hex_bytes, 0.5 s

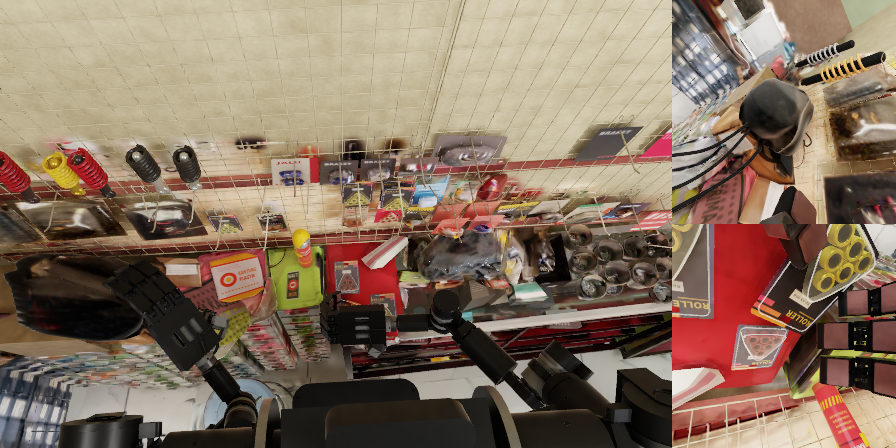R 7 1430 321, -49 81 -32, -71 -16 69, 43, tips -27 91 160, -19 149 175, -37 154 137, -35 173 111. L -438 1152 286, -6 35 93, 94 33 -6, 122, tips -34 -91 164, 69 -223 214, 64 -249 188, 62 -267 155. Camera 1447, -1 91 41, 100 1 0

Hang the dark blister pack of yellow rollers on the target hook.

8A18766F17AC7346B0A4E800800800800800800800800800800800800800800800800800800000800800800800800800800800800800800800
